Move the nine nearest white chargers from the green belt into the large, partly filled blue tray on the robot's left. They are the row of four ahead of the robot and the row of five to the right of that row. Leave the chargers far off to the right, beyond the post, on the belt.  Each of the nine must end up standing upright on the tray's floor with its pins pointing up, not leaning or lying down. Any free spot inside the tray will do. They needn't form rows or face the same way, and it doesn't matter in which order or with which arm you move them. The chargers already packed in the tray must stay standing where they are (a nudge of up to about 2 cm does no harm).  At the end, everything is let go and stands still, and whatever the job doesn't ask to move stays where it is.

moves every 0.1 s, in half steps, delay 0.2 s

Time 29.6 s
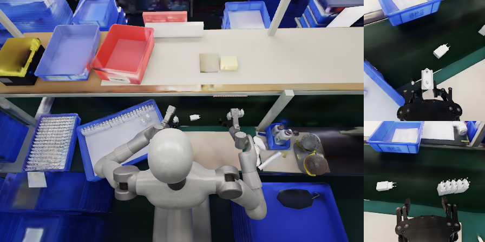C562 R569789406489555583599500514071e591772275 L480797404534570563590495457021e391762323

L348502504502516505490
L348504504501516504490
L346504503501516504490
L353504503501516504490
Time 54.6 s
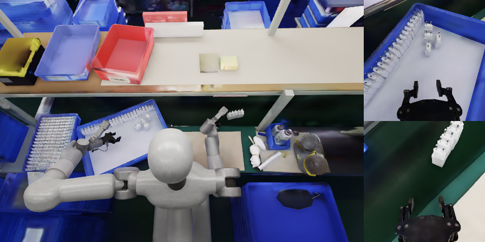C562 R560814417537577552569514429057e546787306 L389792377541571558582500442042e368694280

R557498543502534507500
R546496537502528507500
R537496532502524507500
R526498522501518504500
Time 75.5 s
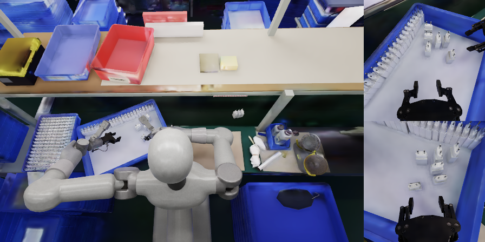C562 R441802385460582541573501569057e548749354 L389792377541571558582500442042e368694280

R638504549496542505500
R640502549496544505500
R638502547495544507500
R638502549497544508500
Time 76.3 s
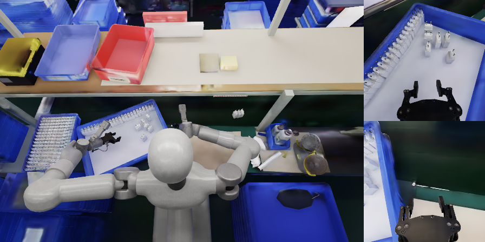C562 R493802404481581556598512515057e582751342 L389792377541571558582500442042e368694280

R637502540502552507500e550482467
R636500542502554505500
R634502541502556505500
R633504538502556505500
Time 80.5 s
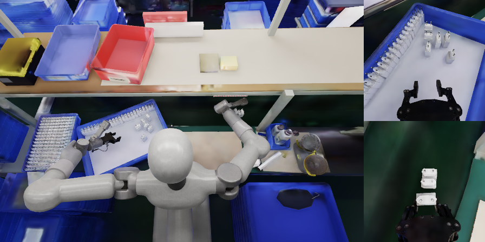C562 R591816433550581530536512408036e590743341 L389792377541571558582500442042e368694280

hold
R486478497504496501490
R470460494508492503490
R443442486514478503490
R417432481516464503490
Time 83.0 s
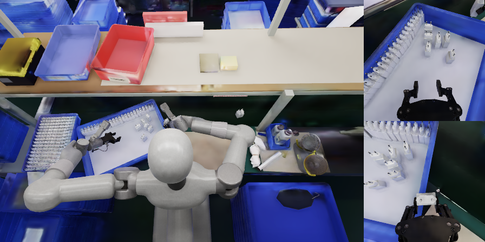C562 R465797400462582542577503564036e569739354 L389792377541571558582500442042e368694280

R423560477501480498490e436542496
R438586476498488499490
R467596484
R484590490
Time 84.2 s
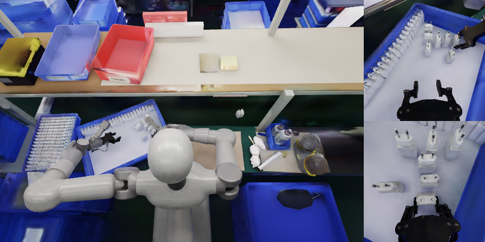C562 R443822394455582536563500578036e549751353 L389792377541571558582500442042e368694280

R501506496
R501506496
R503506497
R503506497
R501506496498498499522
R501506496498498499522
R503506499500500500520
R501498503502502501506
R501498503
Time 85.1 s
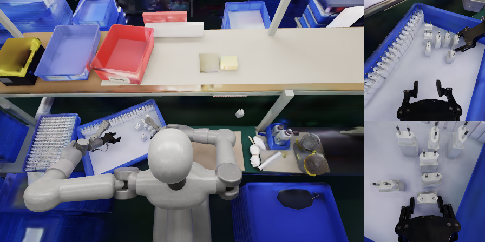C562 R443823393455582535562500578054e549751353 L389792377541571558582500442042e368694280

hold
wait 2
R503474499
R508448496
R514420496500504500500
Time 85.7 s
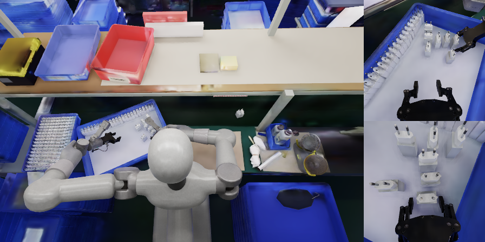C562 R443823393456582536563500578057e550751353 L389792377541571558582500442042e368694280

R519404494500508500500
R535418504501512503500
R551442512501516503500e544506490
R588474527499526502500e561520477
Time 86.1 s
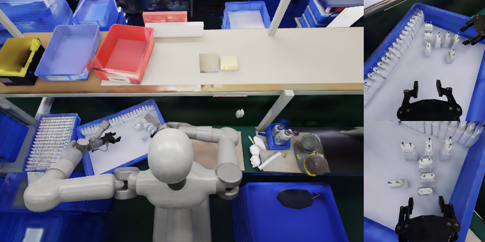C562 R446808391457582537566501575057e555749354 L389792377541571558582500442042e368694280

R608494530497534503500
R631506538495542502500
R634504541497544503500
R640504543497548503500
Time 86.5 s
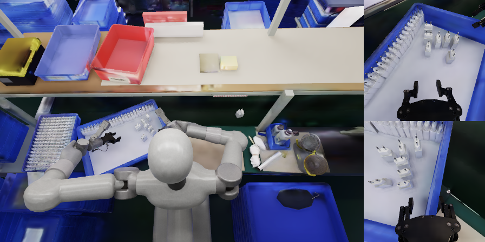C562 R467802398465582546582503557057e568751349 L389792377541571558582500442042e368694280

R638504540496550505500
R639504538498552506500
R639506538498552506500
R636506535498552506500
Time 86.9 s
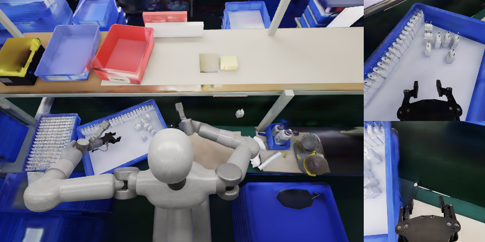C562 R491801406478581554595507530057e581751342 L389792377541571558582500442042e368694280

R638504536499554504500
R635504533499556504500
R634504535500558506500
R631506531502560505500
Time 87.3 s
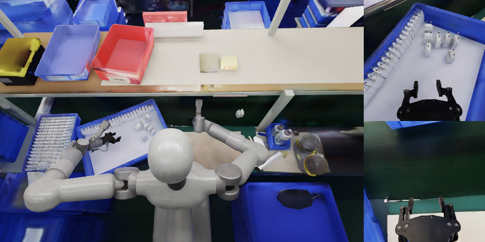C562 R519801414496581559599511492057e591751335 L389792377541571558582500442042e368694280

R634508530501562504500
R628512528501562504500
R627510530503564503500
R628506533503564499500
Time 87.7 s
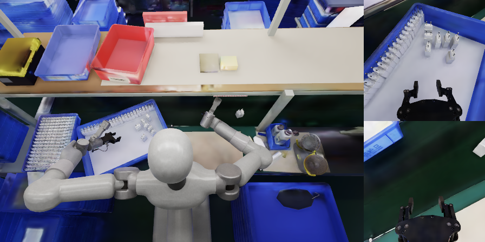C562 R548803422520581555582517445057e595748333 L389792377541571558582500442042e368694280

R628500534503564497500
R629504537503556497500
R622512539501548496500
R601532527496532499500
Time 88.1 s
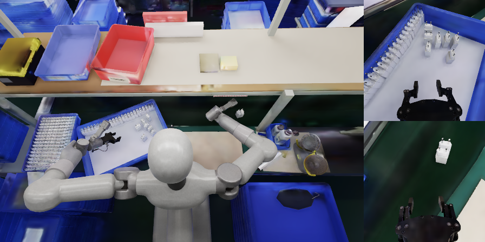C562 R574806427542580542551518416057e595739337 L389792377541571558582500442042e368694280

R577540521494516498500
R551538512494508498500
R528532506
R508520503
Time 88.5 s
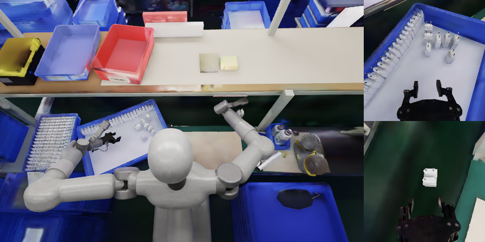C562 R591811432549580534537515409057e593740340 L389792377541571558582500442042e368694280

R501508498
R496502499
R496502499
R496502499
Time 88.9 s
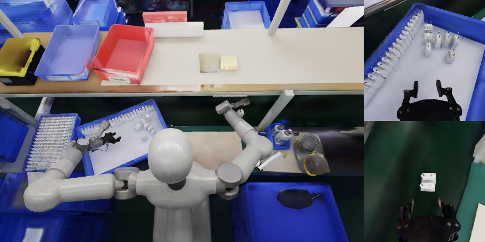C562 R594814433550580533537515408057e592741340 L389792377541571558582500442042e368694280

R496502499
R496502499
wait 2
R508516503492504499500
R518530504486510497500
R526540509485512495500
R530548511485512495500
R525538509489510496500
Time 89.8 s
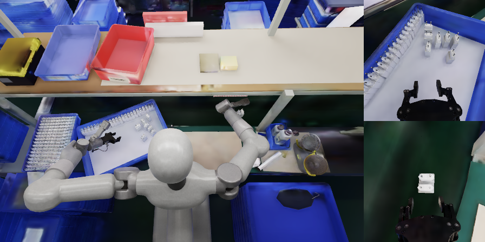C562 R596819433552582525533508406057e587742343 L389792377541571558582500442042e368694280

R515526505492506497500
R507510505496502499460
R503502503501502498460
R503498503503500499460
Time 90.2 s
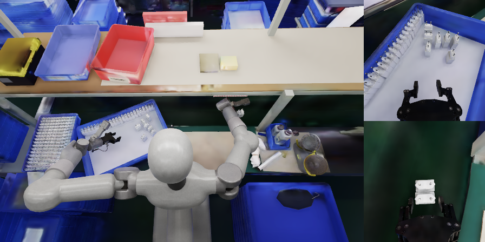C562 R600826434555582516528500404052e577744349 L389792377541571558582500442042e368694280

R504498501501500498465
R504498499501500498465
R506498500500500500465
R500486500504498501490
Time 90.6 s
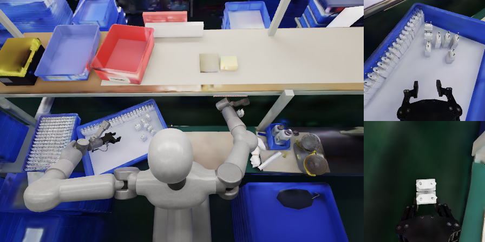C562 R600826434555582516527500404036e577744349 L389792377541571558582500442042e368694280

R496472499508496501490
R489452496514490503490e565498459
R485440495519486507490e577494449
R492464493513492507490
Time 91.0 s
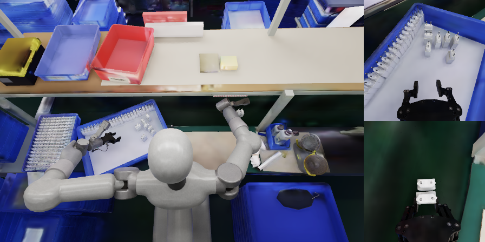C562 R599822435554582521530504405036e581744347 L389792377541571558582500442042e368694280

R504490495
hold
hold
hold
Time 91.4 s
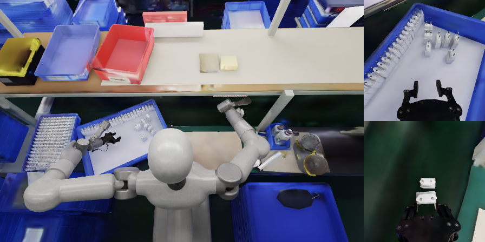C562 R597816434551581529535512407036e590743341 L389792377541571558582500442042e368694280

hold
R487478495504496501490
R473458493508492503490
R445442483512480502490
R418432475514470503490
R397442468511454504490
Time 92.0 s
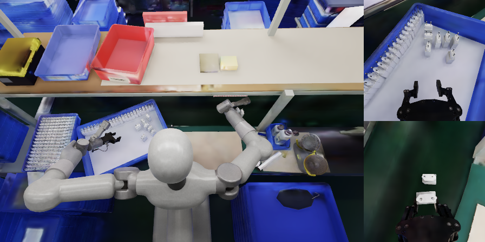C562 R592811433548581535539516409036e594741338 L389792377541571558582500442042e368694280

R391454466508444503490
R389468461502440501490
R387478460500438500490
R384484461498440499490
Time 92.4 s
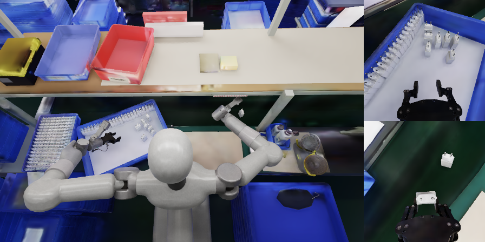C562 R567799426527579555571523433036e602738330 L389792377541571558582500442042e368694280

R383486459497442497490
R377488459498444495490
R375490458498446493490
R367494457498446493490
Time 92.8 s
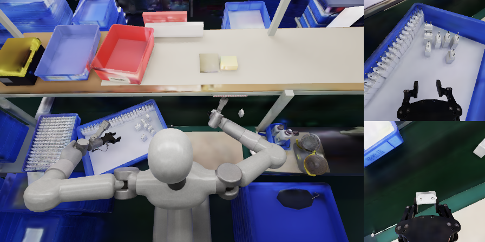C562 R546797419506580560591521463036e604736329 L389792377541571558582500442042e368694280

R367496457500448494490
R365498455501448492490
R364498452499450491490
R362496451501452492490
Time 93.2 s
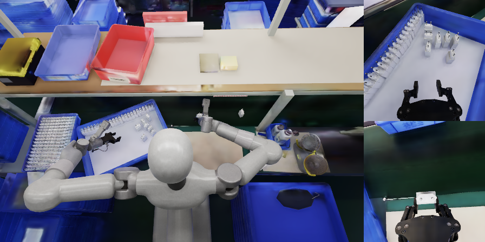C562 R520796410488581558599515499036e599737334 L389792377541571558582500442042e368694280

R364496454503454491490
R362498451503454492490
R362496451503456492490
R363496450505458493490
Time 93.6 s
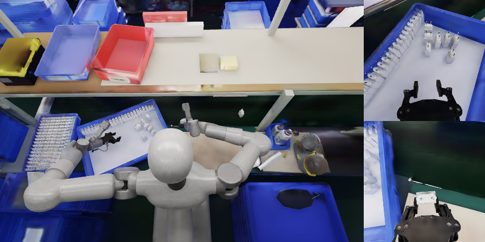C562 R493796400475582552594509532036e588739344 L389792377541571558582500442042e368694280

R363496450506458494490
R364500448504458495490
R362500447504460495490
R371516450503466497490
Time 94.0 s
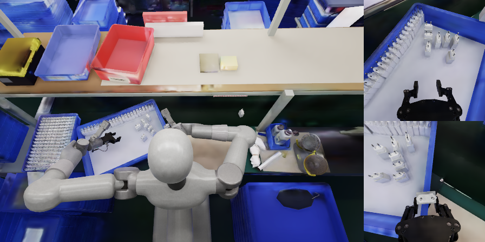C562 R466796390464582544581504559036e570740353 L389792377541571558582500442042e368694280

R379532453503470499490e402528506
R408562461501480498490e420544491
R428584464498488499490
R458592475499494497490
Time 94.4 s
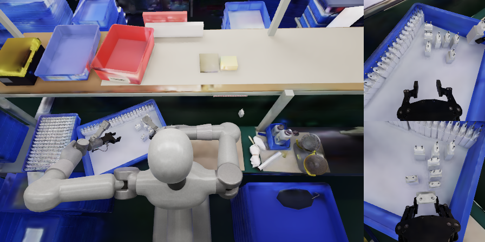C562 R440802380456582537565500576036e551743356 L389792377541571558582500442042e368694280

R478588484
R492568493
R498548495e496534482
R499528497e499528485
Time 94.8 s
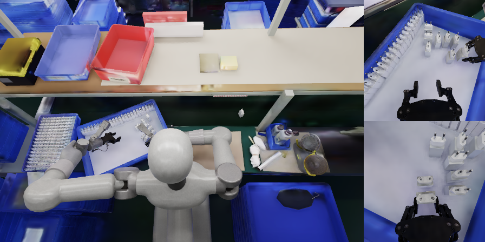C562 R434817377455582536563500578036e543749354 L389792377541571558582500442042e368694280

R498522493
R499510497
R501506498
R501506498
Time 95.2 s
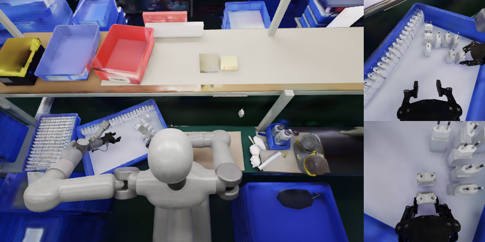C562 R434823377455582536563500578036e543754352 L389792377541571558582500442042e368694280

R501506498
R501506498
R501506498
R501506498
R503506497
R503506497500498500523
R501506496500498500523
R503504499500500500520
R499498502500500500505
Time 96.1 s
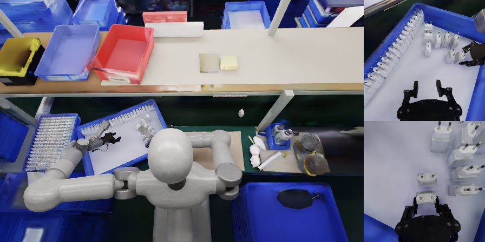C562 R434824377455582535562500578053e543754352 L389792377541571558582500442042e368694280

hold
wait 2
R504472499
R508448494
R513420494502504501500
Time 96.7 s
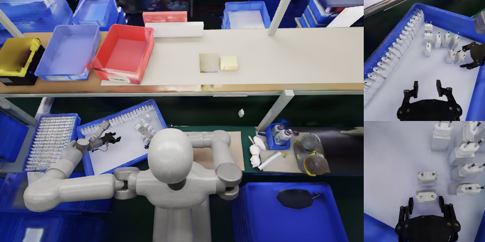C562 R434822376455582535562501578057e543753352 L389792377541571558582500442042e368694280

R519404494502508501500
R533418503501510503500e532498501
R550442515499512502500e543500498
R586478528497522501500
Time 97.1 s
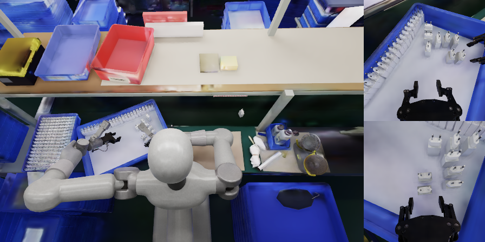C562 R438805376457582538566500575057e549751353 L389792377541571558582500442042e368694280

R610492543499530502500
R630502552497536503500
R636504554497540503500
R640504554497544503500
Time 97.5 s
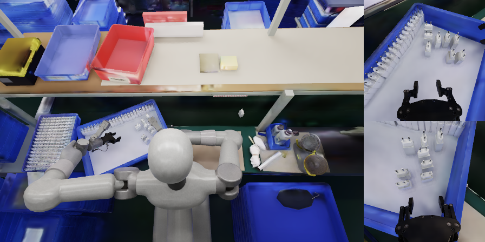C562 R455802382462582544577502563057e560751351 L389792377541571558582500442042e368694280

R639504551497544503500
R638504553497546503500
R639504551496548505500
R637504550498548506500e570478463
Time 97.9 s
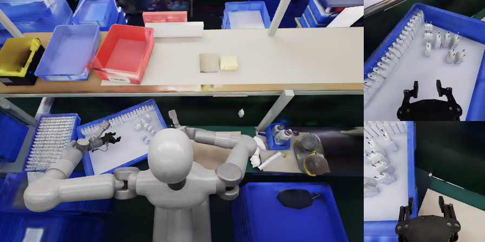C562 R486801395477582553594506533057e580750344 L389792377541571558582500442042e368694280

R640504549499548504500e563474465
R637500550501550504500
R637500550502552505500
R636504546501554504500
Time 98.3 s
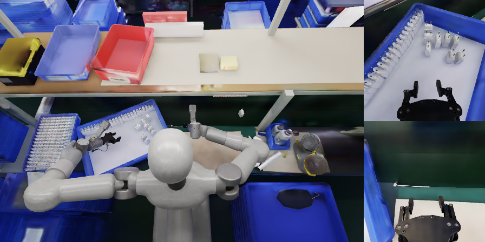C562 R513801406492581558599511498057e592747337 L389792377541571558582500442042e368694280

R636504546501556504500
R635504545501556504500
R633508543501558504500
R631508542503560503500
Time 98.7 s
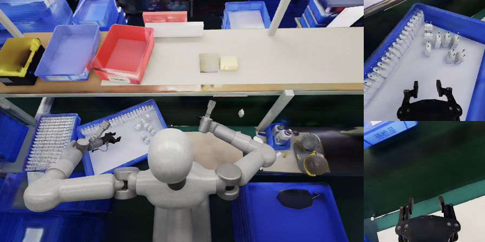C562 R536801414509581558593515465057e597746332 L389792377541571558582500442042e368694280

R628510539503560503500e502476511
R626514538502560501500e499458527
R630506546503560497500
R625508548501552498500
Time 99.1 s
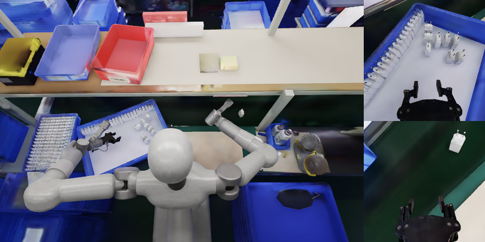C562 R567805423534581548564517426057e598743333 L389792377541571558582500442042e368694280

R620520544498542499500
R602532536498526499500
R579538528496514499500
R550536515496506499500
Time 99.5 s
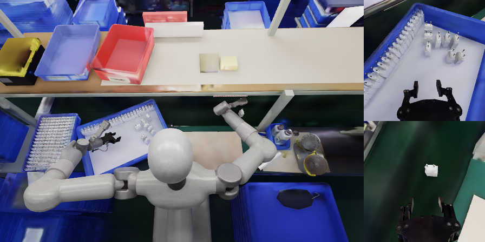C562 R589808431547580537541517410057e596740337 L389792377541571558582500442042e368694280

R526532509496502499500
R509520503
R500510500
R496504499
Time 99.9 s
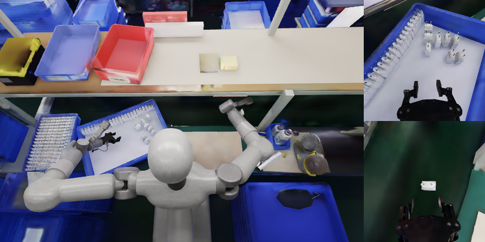C562 R599814434550580533537514408057e593742339 L389792377541571558582500442042e368694280

R496504499
R498504499
R498504499
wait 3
R510514501494504498500
R520528503488508498500
R526540509484512497500
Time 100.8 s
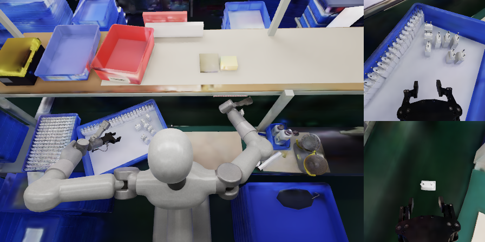C562 R599815434550581532537513408057e591742340 L389792377541571558582500442042e368694280

R531546513483512494500
R519536511489508496500
R511524506494504498500
R507510505498502499460
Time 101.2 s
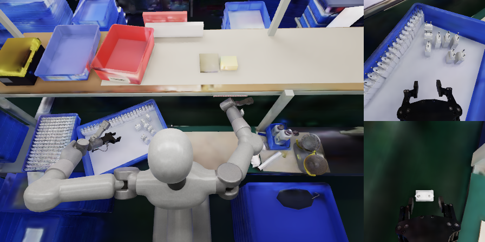C562 R606825435554582518530501405057e581744347 L389792377541571558582500442042e368694280

R501502503498502499460
R499498502500500500460
R499498502500500500464
R502498501500500500464
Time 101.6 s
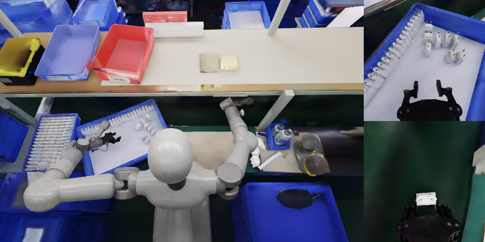C562 R606826436555582517529500404036e577745349 L389792377541571558582500442042e368694280

R502498501500500500464
R496484501504496501490
R492472499510494501490
R494452494516492503490
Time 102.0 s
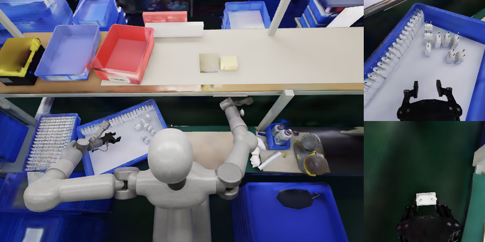C562 R606826436554582517530500405036e578745348 L389792377541571558582500442042e368694280

R490442492517488506490
R498460493511492504490e547498463
R506486494e514506484
R502504494
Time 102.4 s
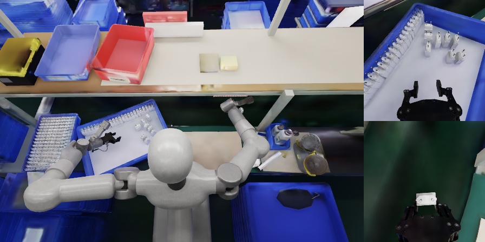C562 R603815436550581531537512408036e590742341 L389792377541571558582500442042e368694280

hold
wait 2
R489480494504496501490
R475460491508494501490
R444444484512480502490
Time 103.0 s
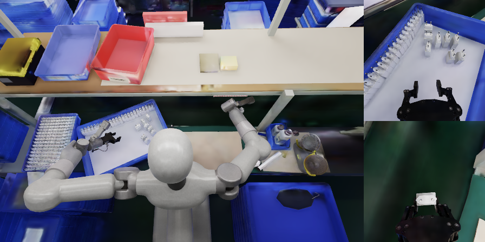C562 R602815435549581531537512408036e592743339 L389792377541571558582500442042e368694280

R417436477513468505490
R401444469511454506490
R395456467508444503490
R390470463504440501490
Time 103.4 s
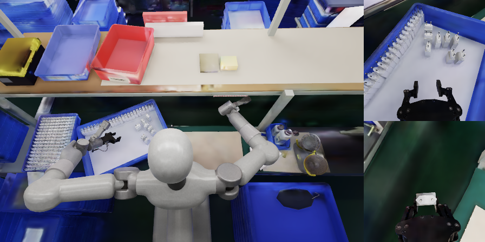C562 R588804432540580545552520417036e600740332 L389792377541571558582500442042e368694280

R388476463500438500490
R384482461499440497490
R382484463499442497490
R376488461498442495490
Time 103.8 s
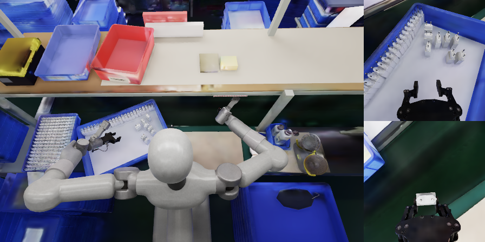C562 R565798425516579559582522447036e606736325 L389792377541571558582500442042e368694280

R378490461498446493490
R370494460498448493490
R366496459498448493490
R364496458500448494490e466524537
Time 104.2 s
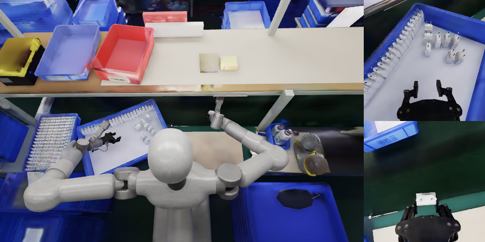C562 R541796416496580559597517483036e605736326 L389792377541571558582500442042e368694280

R365496457500450494490e458528540
R360500451500452494490
R360500451503454492490
R360498451503454492490
